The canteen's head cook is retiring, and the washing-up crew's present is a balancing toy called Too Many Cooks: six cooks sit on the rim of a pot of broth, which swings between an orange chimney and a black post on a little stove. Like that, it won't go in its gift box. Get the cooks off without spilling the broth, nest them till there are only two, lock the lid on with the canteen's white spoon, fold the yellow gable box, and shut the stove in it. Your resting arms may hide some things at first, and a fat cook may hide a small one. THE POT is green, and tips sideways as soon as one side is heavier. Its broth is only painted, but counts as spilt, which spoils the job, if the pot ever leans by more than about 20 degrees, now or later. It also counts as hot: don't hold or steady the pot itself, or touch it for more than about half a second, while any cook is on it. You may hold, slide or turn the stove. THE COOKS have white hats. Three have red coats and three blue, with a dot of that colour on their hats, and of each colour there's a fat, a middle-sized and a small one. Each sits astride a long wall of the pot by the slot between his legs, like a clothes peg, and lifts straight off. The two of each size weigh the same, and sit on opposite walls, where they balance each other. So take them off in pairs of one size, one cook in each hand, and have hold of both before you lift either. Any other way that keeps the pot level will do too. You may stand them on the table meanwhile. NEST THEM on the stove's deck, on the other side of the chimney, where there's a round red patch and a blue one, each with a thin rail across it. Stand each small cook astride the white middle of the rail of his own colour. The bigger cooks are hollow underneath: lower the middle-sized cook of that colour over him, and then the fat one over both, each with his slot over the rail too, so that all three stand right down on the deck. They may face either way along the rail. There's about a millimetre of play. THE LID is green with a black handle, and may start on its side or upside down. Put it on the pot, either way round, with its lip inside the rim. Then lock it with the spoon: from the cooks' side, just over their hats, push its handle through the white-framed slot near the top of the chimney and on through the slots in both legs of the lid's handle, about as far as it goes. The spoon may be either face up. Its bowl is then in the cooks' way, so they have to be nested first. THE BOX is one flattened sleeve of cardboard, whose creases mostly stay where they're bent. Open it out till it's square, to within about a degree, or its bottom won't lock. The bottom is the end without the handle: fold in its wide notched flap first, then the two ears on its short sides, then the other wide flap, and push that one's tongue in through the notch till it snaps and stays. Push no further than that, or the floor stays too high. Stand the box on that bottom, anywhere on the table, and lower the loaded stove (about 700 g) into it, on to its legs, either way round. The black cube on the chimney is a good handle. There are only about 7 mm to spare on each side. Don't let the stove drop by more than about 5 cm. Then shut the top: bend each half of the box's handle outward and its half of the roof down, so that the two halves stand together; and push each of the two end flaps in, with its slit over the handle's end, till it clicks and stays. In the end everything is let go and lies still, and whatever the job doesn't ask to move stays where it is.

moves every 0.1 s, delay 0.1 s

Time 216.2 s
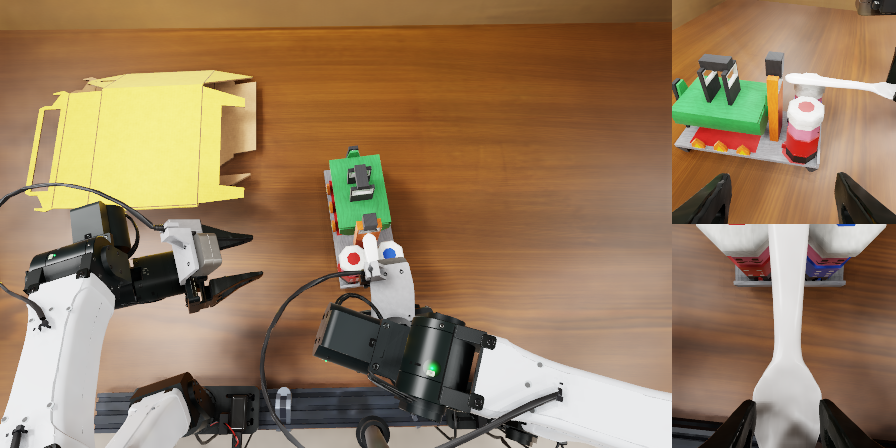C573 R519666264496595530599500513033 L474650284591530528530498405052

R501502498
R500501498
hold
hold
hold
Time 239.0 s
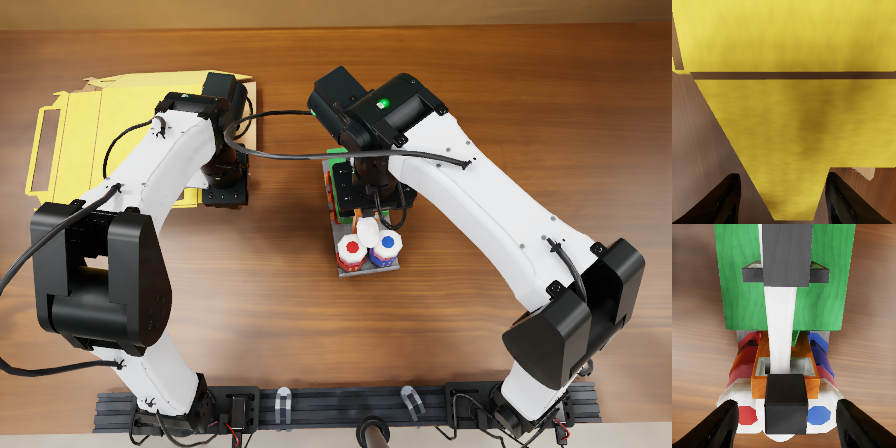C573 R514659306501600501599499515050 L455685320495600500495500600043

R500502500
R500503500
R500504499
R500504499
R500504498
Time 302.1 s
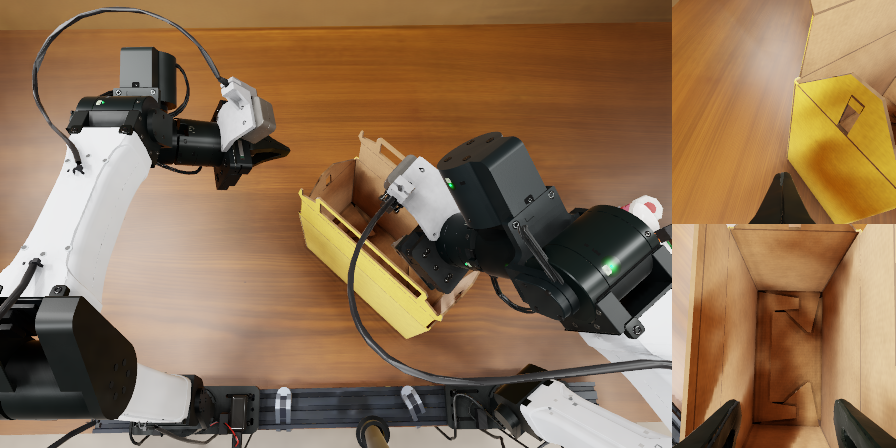C573 R524635288464587532567501574068 L484643321585549517521497402000

R502508502498502496528
R502505501499501498513
R501502500
hold
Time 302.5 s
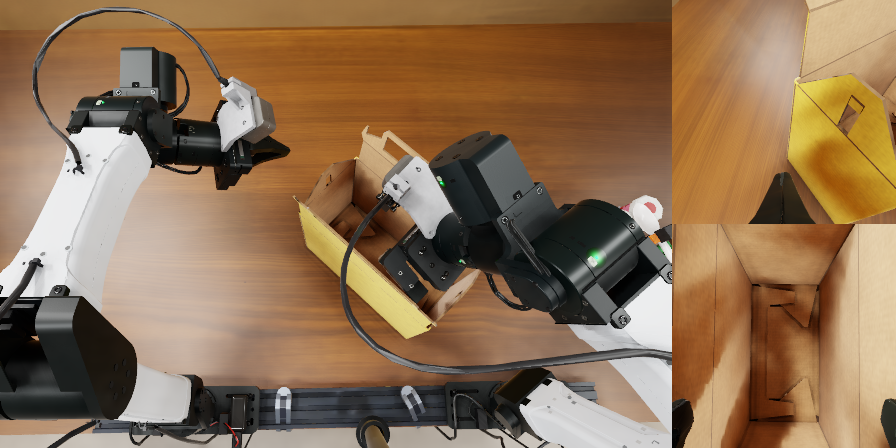C573 R525637288466589531568500573095 L484643321585549517521497402000

hold
hold
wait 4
R501488500502500503460
R501475500505500506460
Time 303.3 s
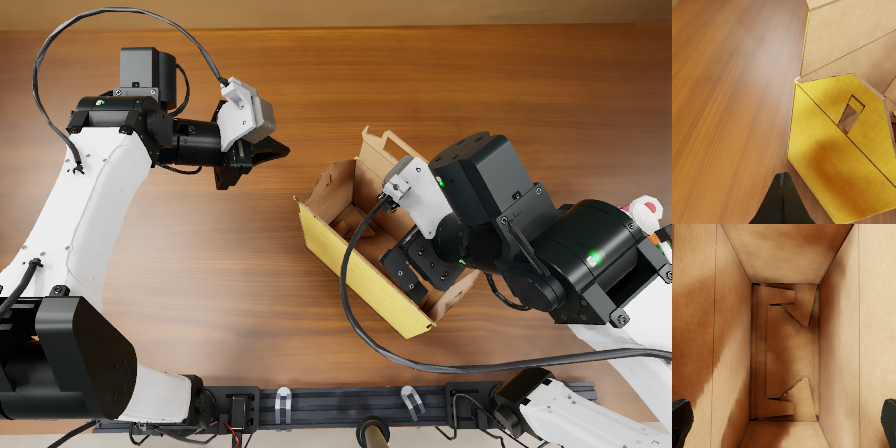C573 R525637288467589531568500573085 L484643321585549517521497402000

R503464498508500509475
R505452497511499512494
R507445494514499515500
R508443492516498516500
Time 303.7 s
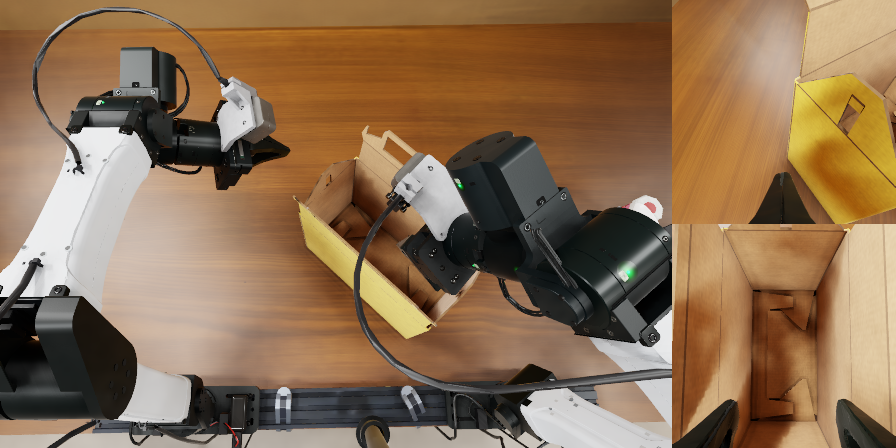C573 R526631287463586535569500573050 L484643321585549517521497402000

R510446491517498516500
R513448492518499517500
R521457499515505514500
R528467504512510510500
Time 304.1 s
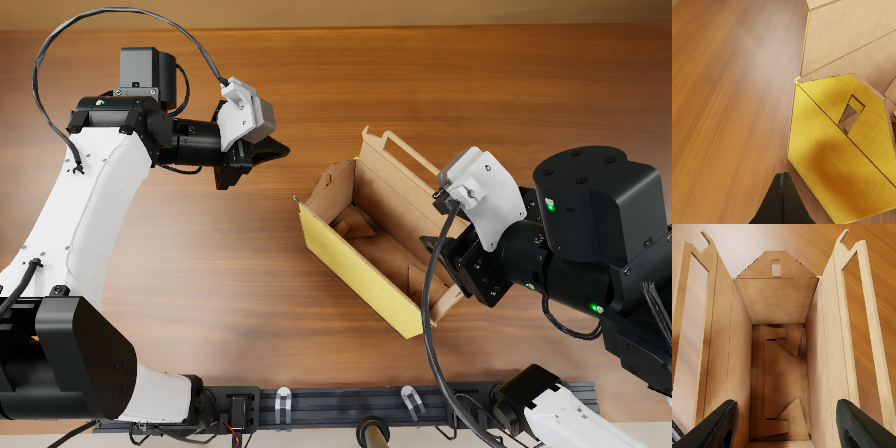C573 R532616286452571551572500569050 L484643321585549517521497402000

R533479512508514506500
R535485517506516503500
R526488514504512502500
R527490512504512502500
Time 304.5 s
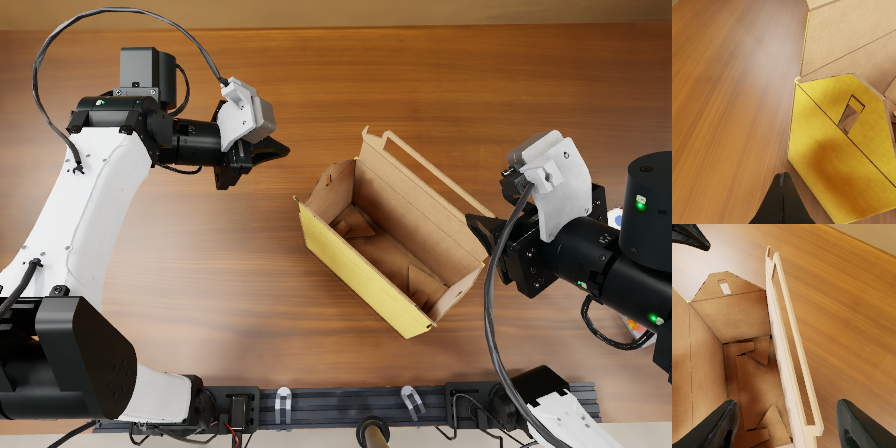C573 R544614291461568562585500553050 L484643321585549517521497402000

R532489513504514501500
R527489511504512501500
R529489509504512501500
R534489508504515500500
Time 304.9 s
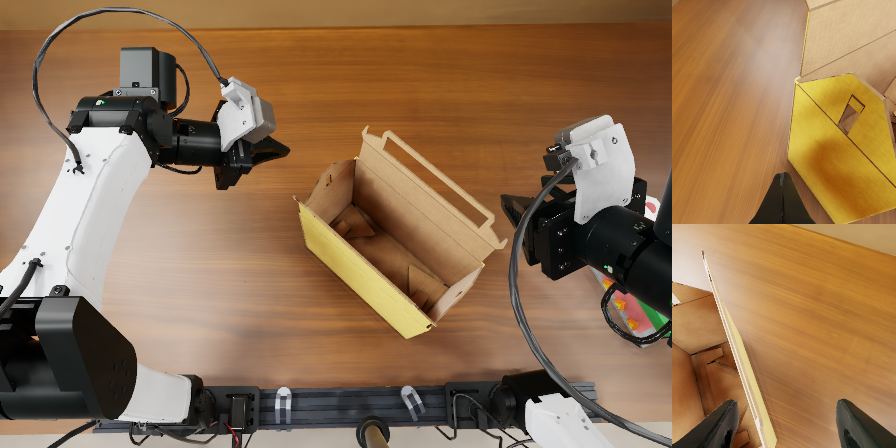C573 R554614295472568568593500538050 L484643321585549517521497402000

R529489507504512500500
R530489504504513500500
R536489503504516500500
R530489502504513500500
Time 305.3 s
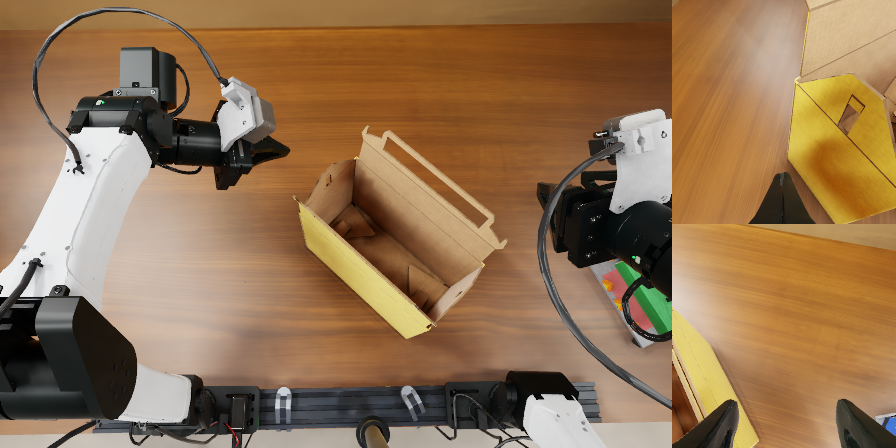C573 R566614297486568572598500519050 L484643321585549517521497402000

R532491502504511499500
R536493503504511499500
R528493503503508499500
R526495503504503499500
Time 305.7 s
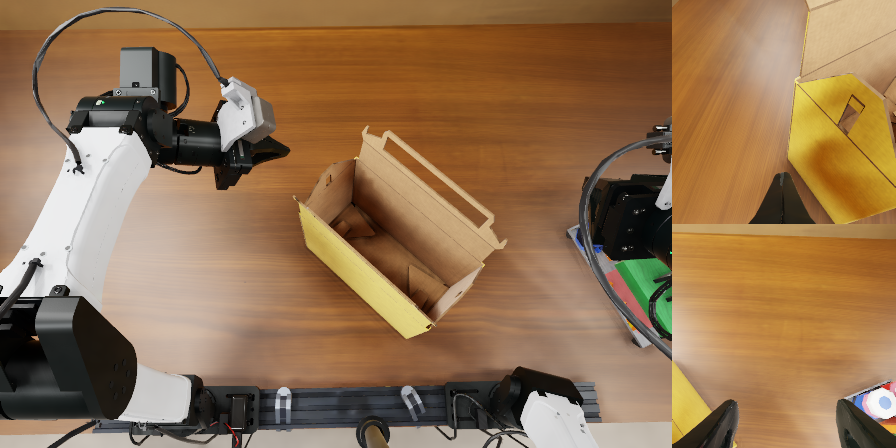C573 R577614297497567574600500504050 L484643321585549517521497402000

R530495502504500499500
R533498500505495499500
R528501500504488499500
R524502500505483499500
